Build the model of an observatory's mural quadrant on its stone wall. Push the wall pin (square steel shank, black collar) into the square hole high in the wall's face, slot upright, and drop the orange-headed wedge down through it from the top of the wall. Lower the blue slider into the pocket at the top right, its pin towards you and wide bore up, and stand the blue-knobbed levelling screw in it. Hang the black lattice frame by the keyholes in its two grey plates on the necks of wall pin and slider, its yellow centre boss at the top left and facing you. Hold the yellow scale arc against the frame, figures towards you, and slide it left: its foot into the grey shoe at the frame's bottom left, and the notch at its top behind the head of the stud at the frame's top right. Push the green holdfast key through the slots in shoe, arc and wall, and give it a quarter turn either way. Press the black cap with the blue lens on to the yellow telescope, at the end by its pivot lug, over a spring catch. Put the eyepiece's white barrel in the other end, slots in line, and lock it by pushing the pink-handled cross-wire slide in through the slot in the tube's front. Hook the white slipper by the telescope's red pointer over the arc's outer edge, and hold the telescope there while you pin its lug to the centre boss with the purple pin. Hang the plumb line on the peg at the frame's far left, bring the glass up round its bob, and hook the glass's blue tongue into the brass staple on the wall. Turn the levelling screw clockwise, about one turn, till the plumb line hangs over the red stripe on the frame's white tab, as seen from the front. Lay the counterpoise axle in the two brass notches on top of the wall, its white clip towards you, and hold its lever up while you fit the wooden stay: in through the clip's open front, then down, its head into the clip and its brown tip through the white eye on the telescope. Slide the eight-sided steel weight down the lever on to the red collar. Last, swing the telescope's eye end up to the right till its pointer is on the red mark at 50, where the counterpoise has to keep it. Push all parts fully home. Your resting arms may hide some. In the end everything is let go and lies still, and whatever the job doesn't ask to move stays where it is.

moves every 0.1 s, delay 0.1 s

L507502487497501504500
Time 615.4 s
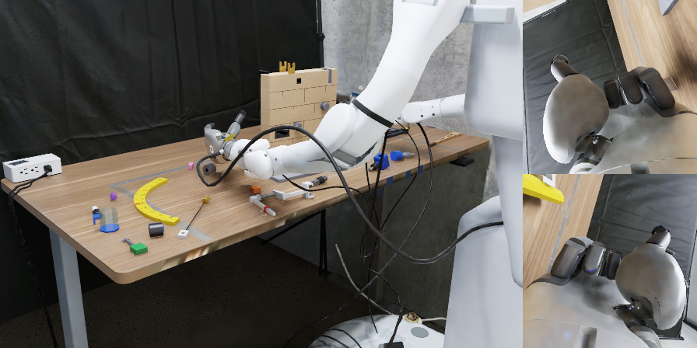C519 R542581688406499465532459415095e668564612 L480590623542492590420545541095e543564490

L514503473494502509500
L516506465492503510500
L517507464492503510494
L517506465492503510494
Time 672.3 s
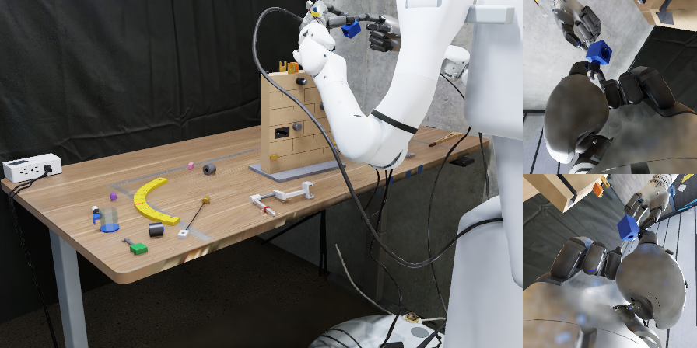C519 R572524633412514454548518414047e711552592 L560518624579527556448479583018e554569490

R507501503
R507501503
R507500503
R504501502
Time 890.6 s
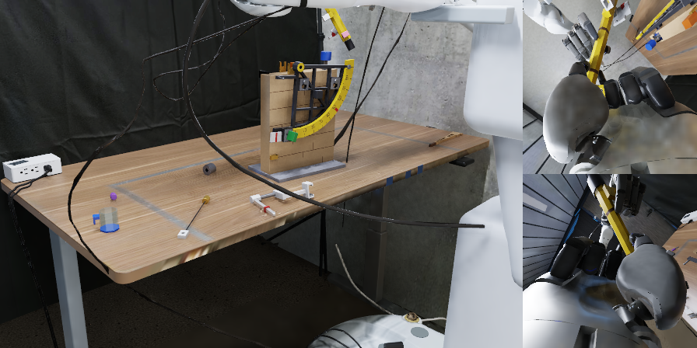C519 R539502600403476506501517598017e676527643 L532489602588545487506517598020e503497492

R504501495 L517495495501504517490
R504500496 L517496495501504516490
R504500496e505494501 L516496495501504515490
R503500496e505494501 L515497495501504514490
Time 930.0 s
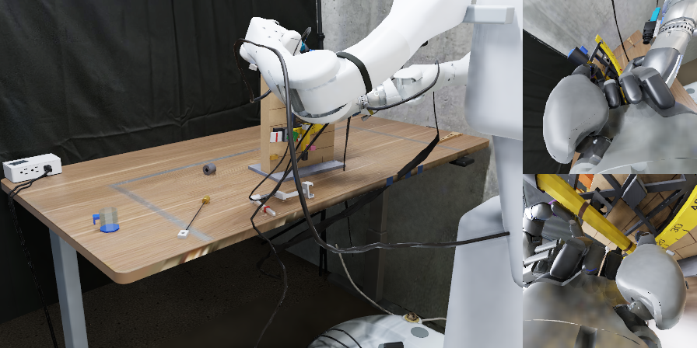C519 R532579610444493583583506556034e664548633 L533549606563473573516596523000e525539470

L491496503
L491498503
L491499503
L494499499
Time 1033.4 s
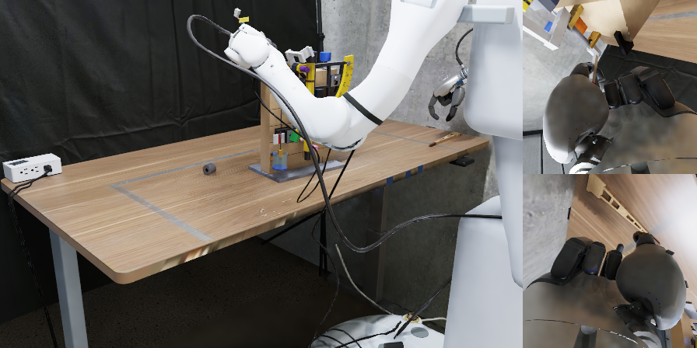C519 R659606704519597517566500424029e711541608 L508541628568547556434507575005e537562497

L500503500
L500503500
L500503500
L500503500
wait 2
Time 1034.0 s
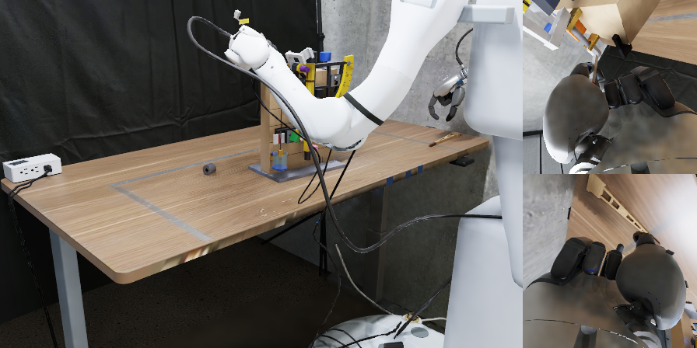C519 R659606704519597517566500424029e711542608 L508542628568547556434508574005e537562497

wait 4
R503515501 L501499501497500504498
R505528502500502500500 L502498502495500508498
R504524500 L502497501496500507498
R501519500499502501500 L503497501495500508498
R501518502 L503497502493500511498
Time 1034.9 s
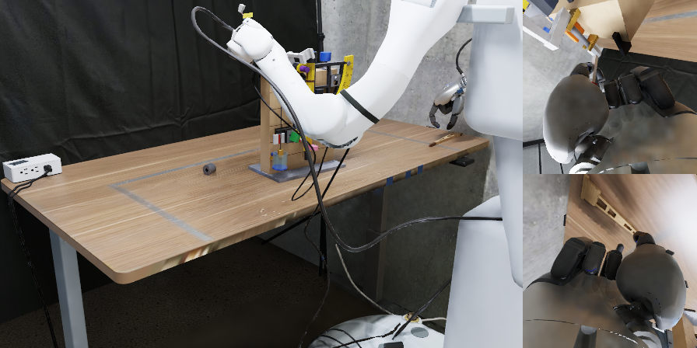C519 R661614706520597517564500423029e709543608 L509541628563557553432506573005e534560497

R502516500499501500500 L503497502494500508498
R501514500 L503498502494500509498
R500512501 L504498502493501511498
R501509500 L503498502494501508498
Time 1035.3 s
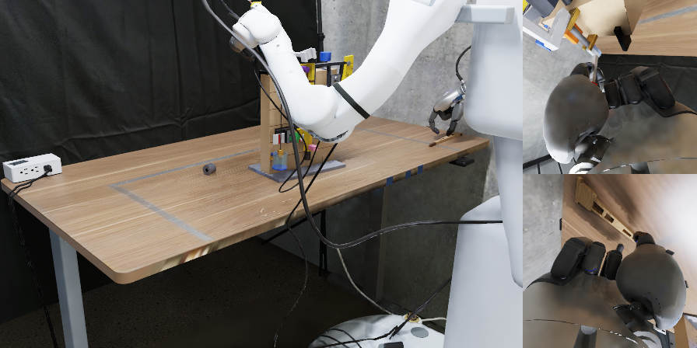C519 R662620706520597516564500423029e708544609 L510540629554569547432503573005e530556497

R501507501 L502498501495500506498
R501507501 L502498501496500506498
R501508501 L502498501496501506498
R500507501 L502499501497501505498
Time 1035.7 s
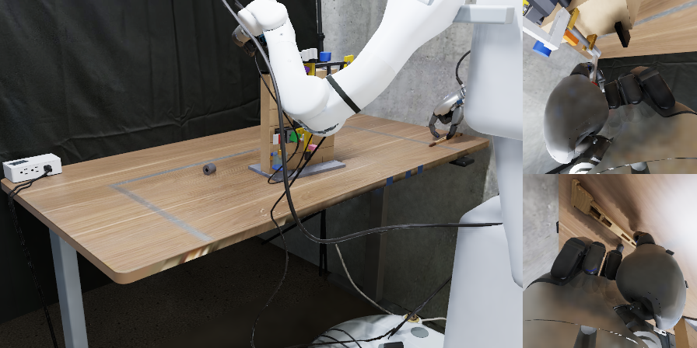C519 R662623706520597516564500423029e707545610 L511540629549576543432503573005e526553498

R500504500 L502499501497500505498
L502499501496500506498
R498502500500501500483 L502499501497500504498
R496503499500501500483
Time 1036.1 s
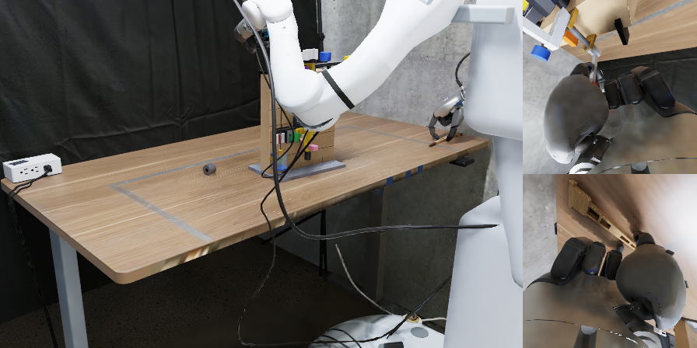C519 R662624706520597516563500423021e707545610 L512540630544581540431501573005e524551499

R497503498499500500482
R500502498499500500488
R501502499499500500494
R501502498500500499494
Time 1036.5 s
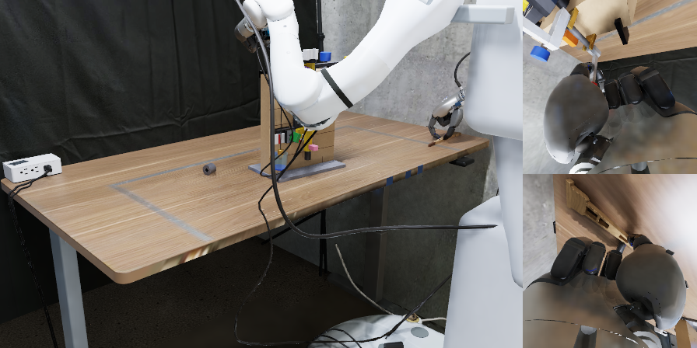C519 R661625706519597515563500423010e706545610 L512540630544581540431501573005e524550499

R501502499500500499494
R501502498
R502502499
R501501499
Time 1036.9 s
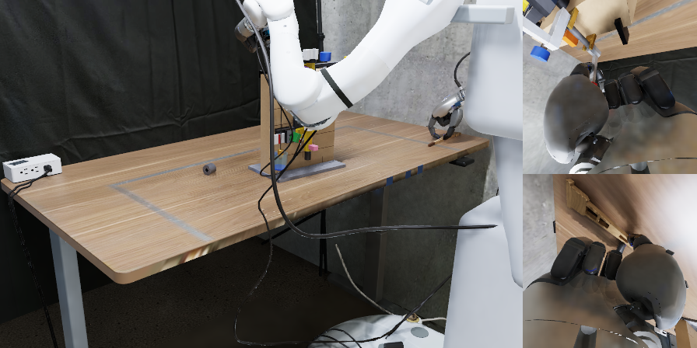C519 R661625706519597516563500423010e707545610 L512540630543581539431501573005e523550499

R501501499
R501501499
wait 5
R499489498
R497476496
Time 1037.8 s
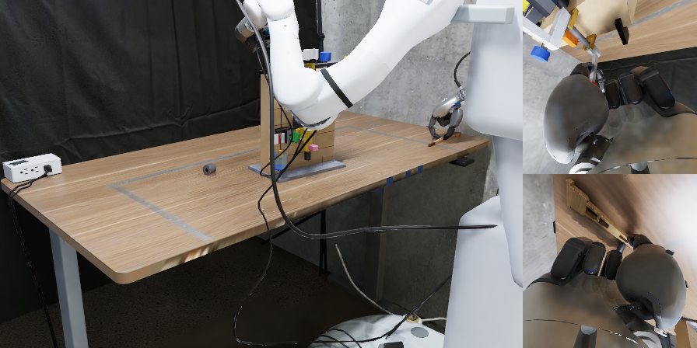C519 R662624705521597514563498422010e707545609 L512540630543581539431501573005e523550499

R494466498
R493463500
R496477501
R497490502
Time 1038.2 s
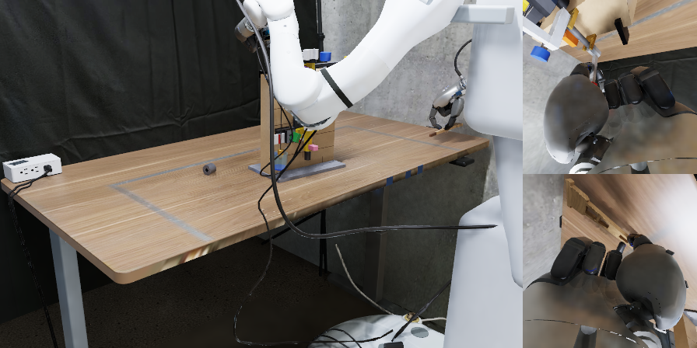C519 R660613703520597515563498423010e710544607 L512540630543581539431501573005e523550499

R498496502
R498496503
R498496503
R497496503
R497496503
R497496502
R498497502
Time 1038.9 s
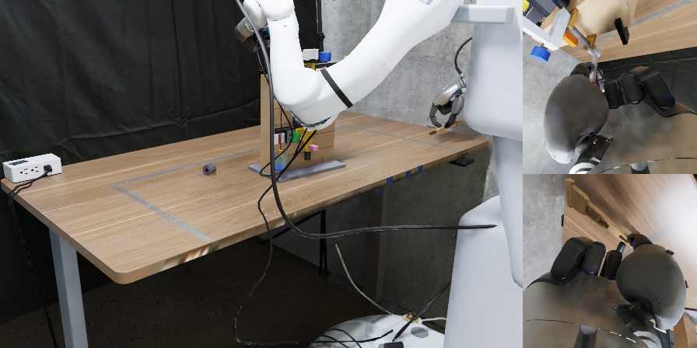C519 R660613704520597515563499423010e710544607 L512540630543581539431501573005e523550499

R499498501
hold
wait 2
R488494493505497501494
R476488487509495501494
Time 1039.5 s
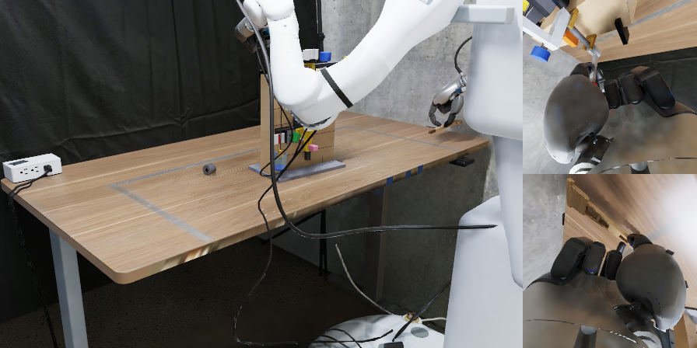C519 R658611704519596518564502423010e711545605 L512540630543581539431501573005e523550499

R472488482510493501494
R473488482510493500494
R472488481511493500494
R472488480510493501494
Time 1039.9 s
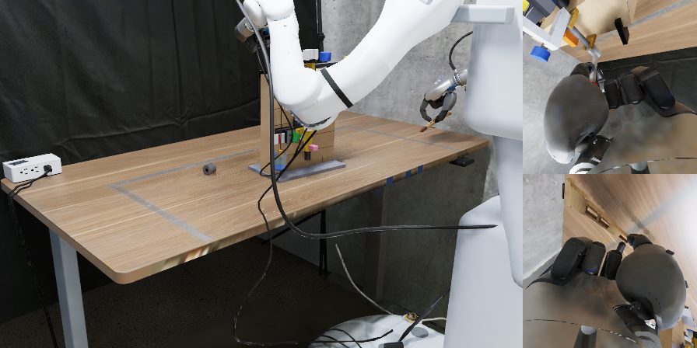C519 R646606698516592535571513431010e712548596 L512540630543581539431501573005e523550499

R473489478510493501494
R474488478510492500494
R473488477510492500494
R473489476509492501494
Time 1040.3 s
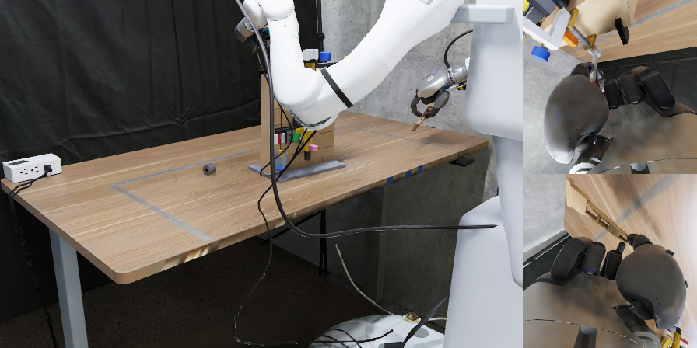C519 R635600690512586550578524442009e713551588 L512540630543581539431501573005e523550499

R474491473509492501494
R475491472509492500494
R484495481505495500494
R484495480504495501494
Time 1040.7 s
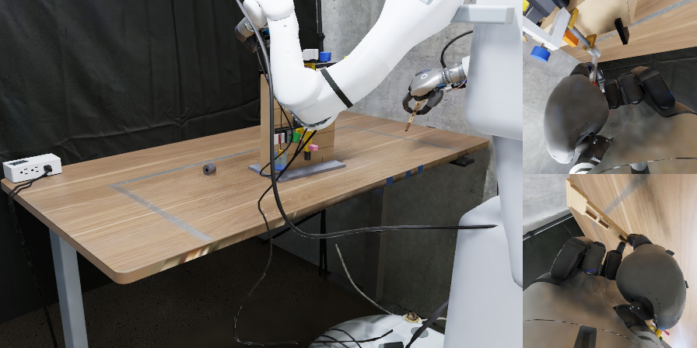C519 R626596681505579561583530453009e714552581 L512540630543581539431501573005e523550499

R482492477507493500494
R476491470508491500494
R486495480504495500494
R487495479504495501494
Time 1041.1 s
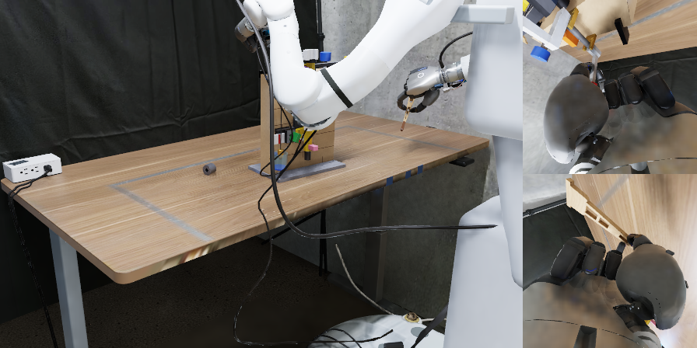C519 R618591673499572569587535465009e715551575 L512540630543581539431501573005e523550499

R484491475507493500494
R479490468508491500494
R487495479504495501494
R488494479504495501494
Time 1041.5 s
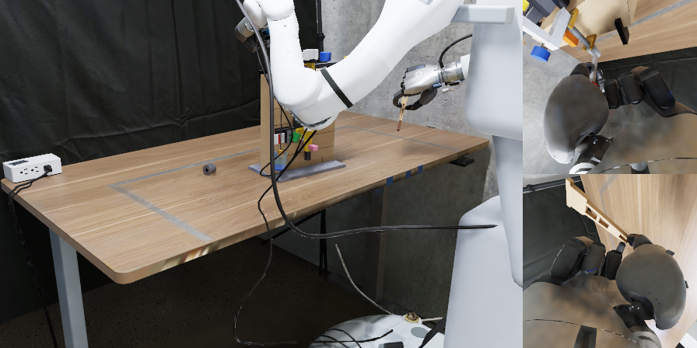C519 R612588665492566574589538475009e717550571 L512540630543581539431501573005e523550499

R486489475507494500494
R480486468508492501494
R488493479505495501494
R489493479505495500494
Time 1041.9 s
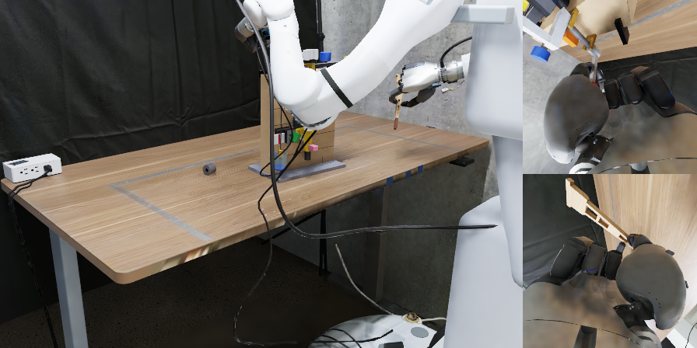C519 R607583656485558580590541487009e718548567 L512540630543581539431501573005e523550499

R486488476508494500494
R480483469509492501494
R488491479504495501494
R484487476507494501494
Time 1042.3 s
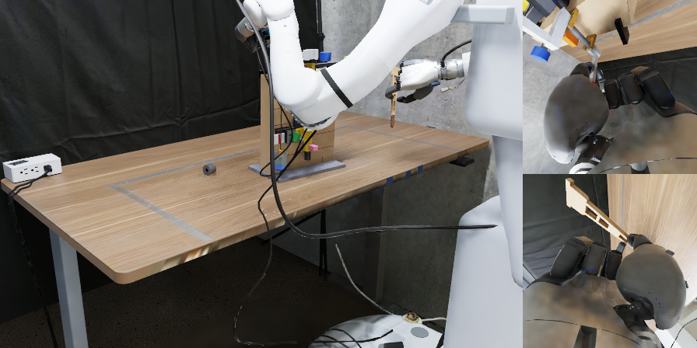C519 R601578648478549584591542499009e720546564 L512540630543581539431501573005e523550499

R477478469514492501494
R472477463513491502494
R475483467510493502494
R477485472510494501494
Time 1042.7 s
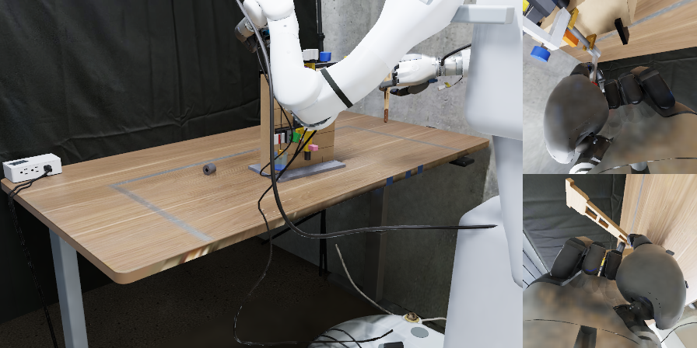C519 R591568637468530590589542518009e721544563 L512540630543581539431501573005e523550499

R475486472510494501495
R475487474510495501495
R474487474510495502495
R483492483506497501495
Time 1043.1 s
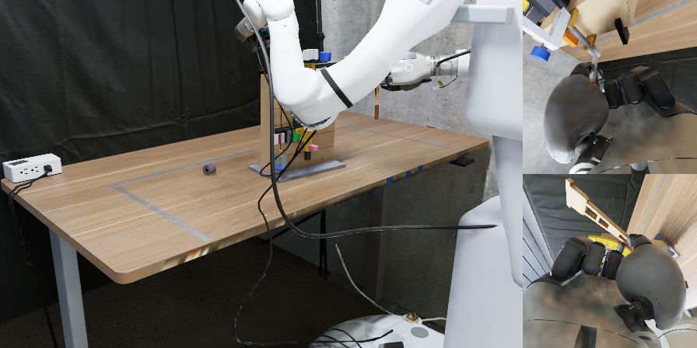C519 R582563627461516591587539530009e721545566 L512540630543581539431501573005e523550499

R483494483505497501495e497505516
R478492481509497501495e494508521
R472490475510495501495
R482495483506497500495
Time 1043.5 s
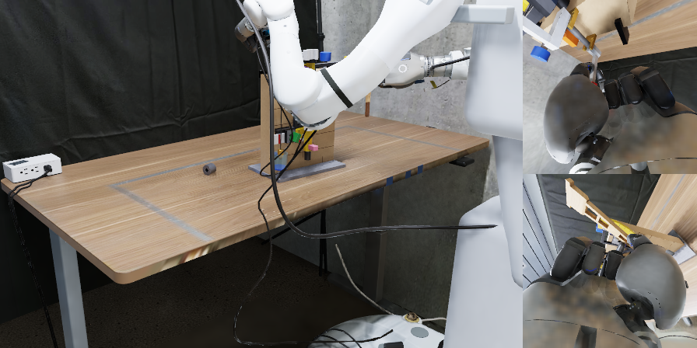C519 R574560621457506590585536538009e719547572 L512540630543581539431501573005e523550499

R482495484506497501495
R477494481508497500495
R471493475509496500495e480516533
R481493484506497501495e487508531
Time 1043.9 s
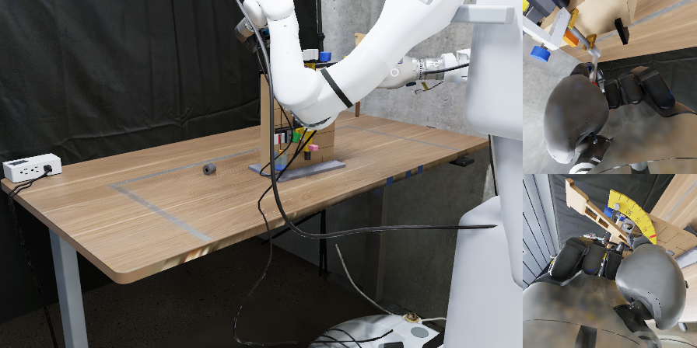C519 R565558613453496588583531546009e713553579 L512540630543581539431501573005e523550499

R481494483506496501495
R476496481508497500495
R471495475509496500495e470517531
R481495484506497501495e479507534
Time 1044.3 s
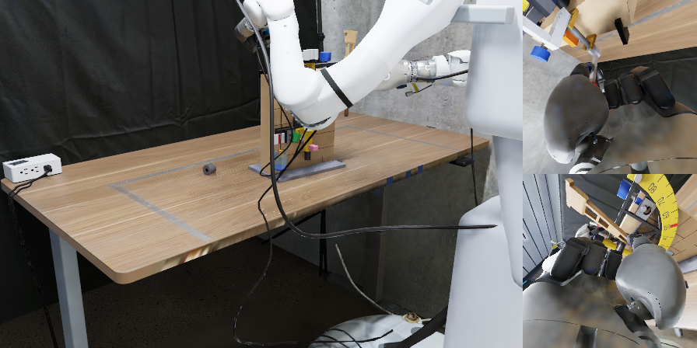C519 R557556605449487585581525553009e705558588 L512540630543581539431501573005e523550499

R481494483507496501495
R476495480508497500495
R474495478508497501495e465514521
R482496484505497501495e474505528
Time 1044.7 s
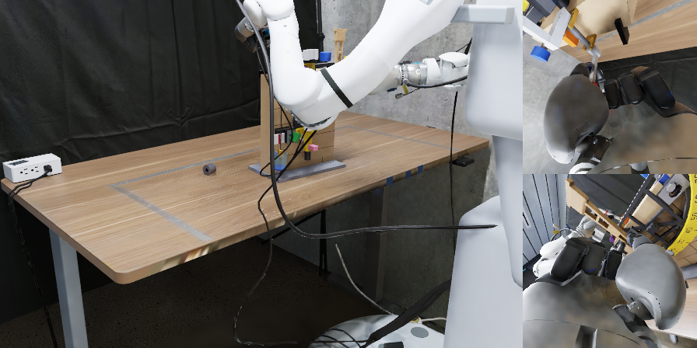C519 R549555599446479582579521557009e697562595 L512540630543581539431501573005e523550499

R484497489504497500495
R484497491504498500495
R485497492504499501495e476503517
R488499492e479499522
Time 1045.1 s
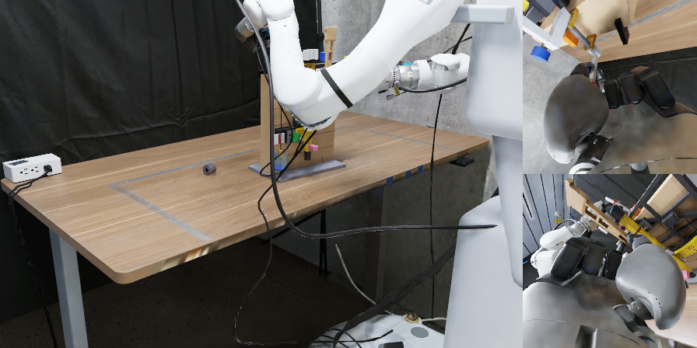C519 R543554595444475579577518561009e688564601 L512540630543581539431501573005e523550499

R489498498
R491498501
R492499503e487496517
R493500502e485494521
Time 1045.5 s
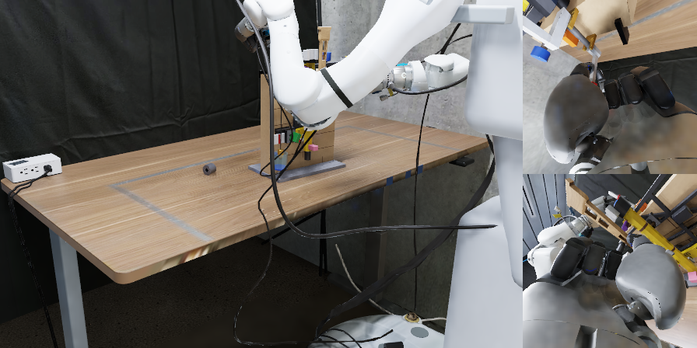C519 R540555595444474578577517561009e682564607 L512540630543581539431501573005e523550499

R492497503502499500495
R492497503
R495500502
R498500501e492495512
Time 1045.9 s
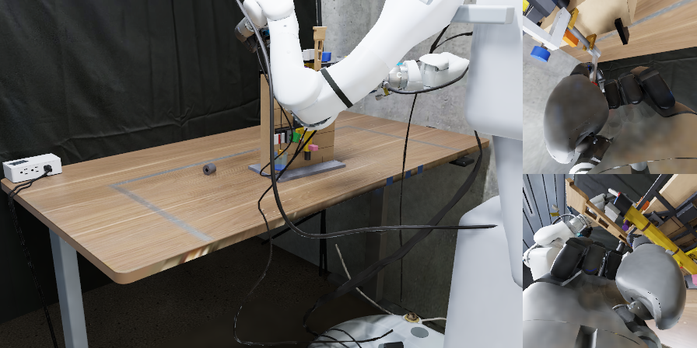C519 R537554596443473578577516562009e678562612 L512540630543581539431501573005e523550499

Re494495511
R500498501
hold
hold
